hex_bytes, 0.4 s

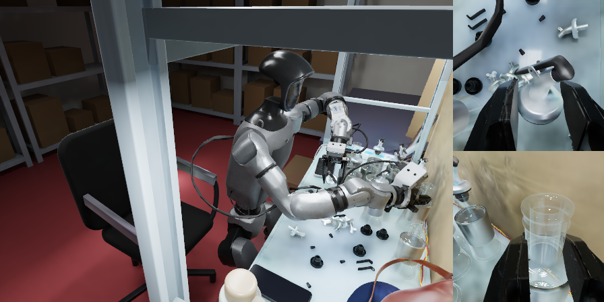R 527 453 610, 93 22 28, 28 4 -96, 25. L 315 469 703, -23 78 -58, -90 5 43, 34. Camera 610, 0 46 89, 100 0 0

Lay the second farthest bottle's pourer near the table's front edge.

73C7EB8CA8177F07EAFFF71E9A296778B676875FF9
